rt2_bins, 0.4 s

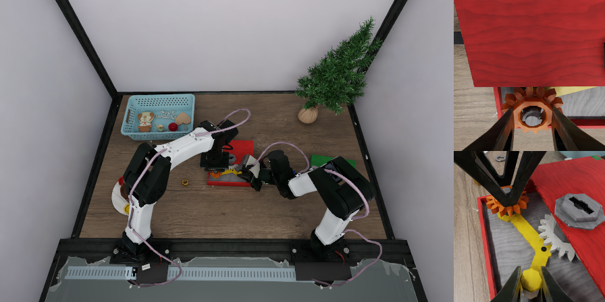R 279 -42 50, 33 82 -47, 93 -37 0, 15. L 289 54 63, 0 0 -100, -5 -100 0, 28. Camera -168 -8 952, 52 2 -85, 0 -100 -2

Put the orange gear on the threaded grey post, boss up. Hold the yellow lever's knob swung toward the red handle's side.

0 128 128 128 128 128 128 225 127 128 118 128 128 128 186
